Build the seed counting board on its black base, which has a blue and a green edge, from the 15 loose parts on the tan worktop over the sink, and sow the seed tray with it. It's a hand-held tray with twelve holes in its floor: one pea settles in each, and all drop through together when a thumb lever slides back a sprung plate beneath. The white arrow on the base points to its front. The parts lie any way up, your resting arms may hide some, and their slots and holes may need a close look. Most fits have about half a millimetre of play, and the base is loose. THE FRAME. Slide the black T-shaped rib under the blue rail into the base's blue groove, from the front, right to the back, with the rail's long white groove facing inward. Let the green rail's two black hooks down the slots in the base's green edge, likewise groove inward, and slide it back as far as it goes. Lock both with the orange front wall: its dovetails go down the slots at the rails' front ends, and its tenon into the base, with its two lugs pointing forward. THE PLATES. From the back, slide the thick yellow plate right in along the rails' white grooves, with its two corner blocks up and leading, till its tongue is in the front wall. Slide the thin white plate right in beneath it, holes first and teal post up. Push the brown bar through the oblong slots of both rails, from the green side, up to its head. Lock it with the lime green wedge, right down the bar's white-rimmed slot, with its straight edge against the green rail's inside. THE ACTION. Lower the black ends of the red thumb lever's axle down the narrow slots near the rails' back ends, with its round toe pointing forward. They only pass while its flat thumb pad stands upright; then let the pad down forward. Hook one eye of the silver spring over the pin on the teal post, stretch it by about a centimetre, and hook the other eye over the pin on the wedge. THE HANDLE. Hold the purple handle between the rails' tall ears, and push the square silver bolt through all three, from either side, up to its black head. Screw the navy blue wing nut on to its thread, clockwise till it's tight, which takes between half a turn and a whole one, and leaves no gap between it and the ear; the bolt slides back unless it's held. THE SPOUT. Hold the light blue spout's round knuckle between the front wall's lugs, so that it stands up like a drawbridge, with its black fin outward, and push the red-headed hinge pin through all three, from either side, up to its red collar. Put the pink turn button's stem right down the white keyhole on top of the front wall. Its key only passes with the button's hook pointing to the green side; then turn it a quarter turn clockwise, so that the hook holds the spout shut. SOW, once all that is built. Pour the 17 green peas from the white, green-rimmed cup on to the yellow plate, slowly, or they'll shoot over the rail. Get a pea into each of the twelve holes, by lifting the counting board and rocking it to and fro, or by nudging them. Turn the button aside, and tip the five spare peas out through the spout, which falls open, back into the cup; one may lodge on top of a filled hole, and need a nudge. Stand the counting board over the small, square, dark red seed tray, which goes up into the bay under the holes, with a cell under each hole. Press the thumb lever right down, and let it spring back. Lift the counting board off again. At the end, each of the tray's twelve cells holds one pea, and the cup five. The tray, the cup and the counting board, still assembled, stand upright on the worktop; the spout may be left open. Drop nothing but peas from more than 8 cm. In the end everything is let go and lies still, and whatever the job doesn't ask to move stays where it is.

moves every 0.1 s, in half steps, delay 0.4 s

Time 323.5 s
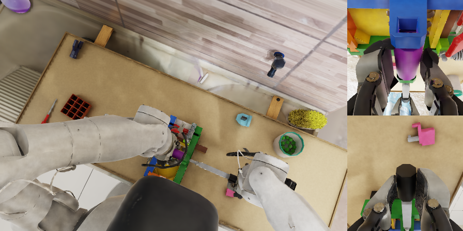C578 R545733250500600500460500408021e580641185 L499735270525596490538500593028e424625257

L498502499
hold
hold
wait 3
R496500501501500502490
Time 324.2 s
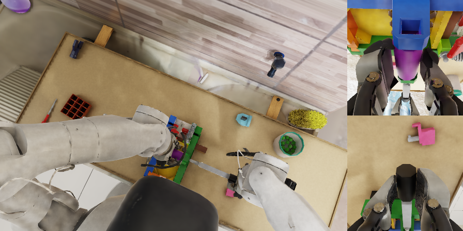C578 R545733251500600500460500408021e580641185 L499735270525596489537501593028e424625257

R492500502 L501500502
R489500505
R487500506
R487500506
R492500502
R494500502
R493500504
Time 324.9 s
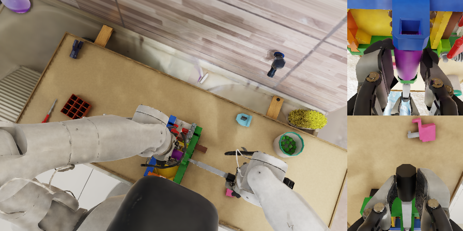C578 R543733251499600501460500408021e580641186 L499736270525596489537501593028e424625257

R491500505
R490500503
R494500502
hold
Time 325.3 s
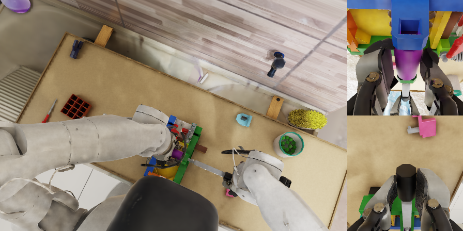C578 R541733252499600500460500408021e579640187 L499735270525596490537500593027e424625257

hold
hold
hold
R496500501502500499509 L500500500502500499509
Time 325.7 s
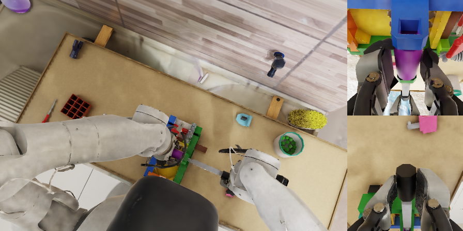C578 R540733253500600500460500408021e578640188 L499735270525596490537500593027e424625257

R494500502
R490500503
R485500507
R481500508
R483500507
R483500507
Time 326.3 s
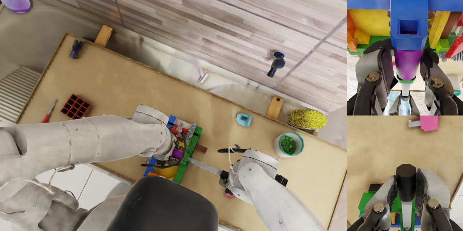C578 R539733253500600501460501408021e577639189 L499736270525596490537500593028e424625257

R483500507
R483502507
R487502506
R490500503
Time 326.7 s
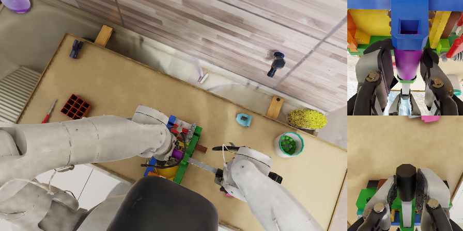C578 R536733255500600501460501408021e575638191 L499735270525596490537500593028e423625257

R494500502
R494500502
R490500503
R489500505
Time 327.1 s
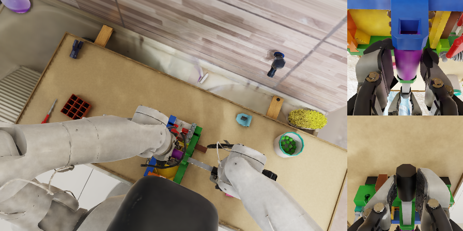C578 R533733256500600501460501408021e573637194 L499735270525596490537500593028e423625257

R491500505
R494500502
hold
hold
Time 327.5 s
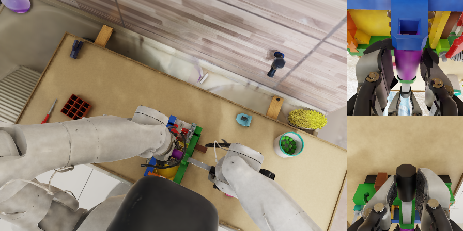C578 R531733256500600501460501408021e572637195 L499735270525596490537499593028e423625257

hold
hold
R498498501498500499500
R495498504
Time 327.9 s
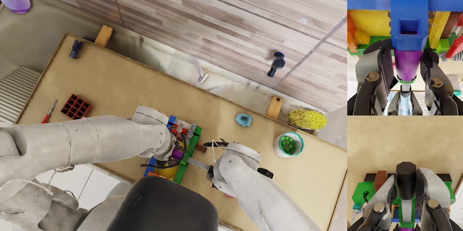C578 R530733257500600501460501408021e571637196 L499735270525596490537499593028e423625257

R493498504
R490498503
R490500503
R489500505
R491500505
R494500502
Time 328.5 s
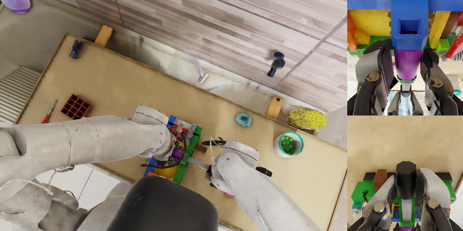C578 R529733257500600500460501408021e570636197 L499735270525596490537499593028e423625257

R496500501
hold
hold
L500500500500500500514
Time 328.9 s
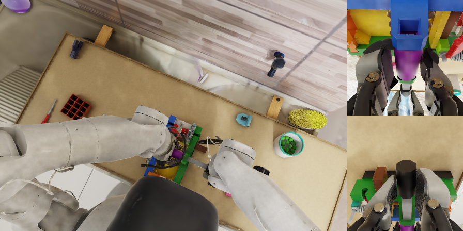C578 R528733258501600500460501408021e569636198 L499735270525596490537499593028e423625257

L500500500500500500514
L498500501501502502509
hold
hold
hold
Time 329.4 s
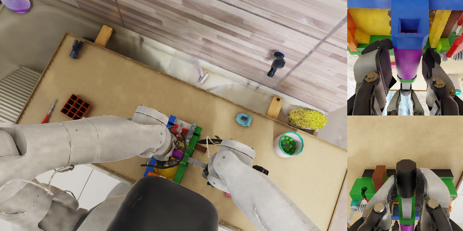C578 R527733258500600500460500408021e569636198 L499735270526596490537500593036e423625257

hold
L494484502
L490468503
L494456508
L492456509
L492442509496492489495
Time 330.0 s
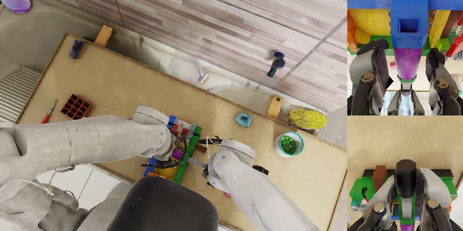C578 R527733258500600500460500408021e569636198 L498735270525596490538500593041e423625256

L493430511493488477495
L494446508494490481495
L503456510494488479495
L510452514491484471500
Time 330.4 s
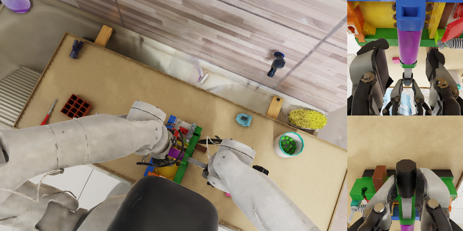C578 R527733258500600500460500408021e569636198 L496727271526596489537500593040e417624253

L515448516487482466500
L515450516487482466500
L515450521487482466500
L515450521487482466500
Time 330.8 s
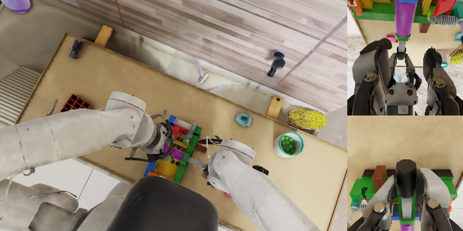C578 R527733258500600500460500408021e569636198 L497716273541590487529500596034e405626251

L513450523486482467500
L511450524486484467500
L510450526486482467500
L508452527486482467500
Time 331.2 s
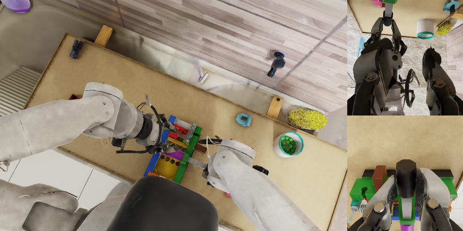C578 R527733258500600500460500408021e569636198 L500705277564576487517503599033e392631252

L504452528486482467500
L503450529486482469500
L501450531486482469500
L498450534486482467500
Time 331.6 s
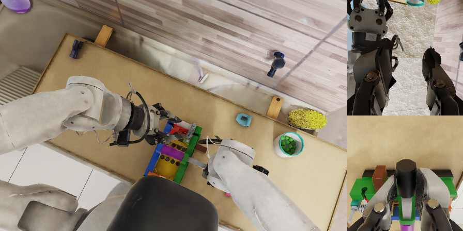C578 R527733258500600500460500408021e569636198 L503695282581557489506510599033e383638254

L494452535484480467500
L492452536484480469500
L490454536484482469500
L487456540484482469500
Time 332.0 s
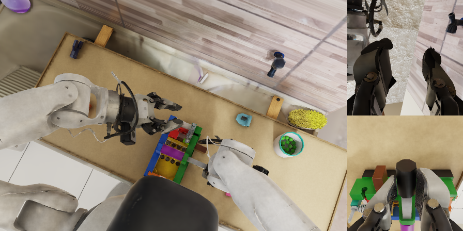C578 R527733258500600500460500408021e569636198 L504685288593536496496520598033e376645255

L484458543484480469500
L482458543484480469500
R496498501499502496500 L479460542483482472500
R494498502 L478462544483480472500
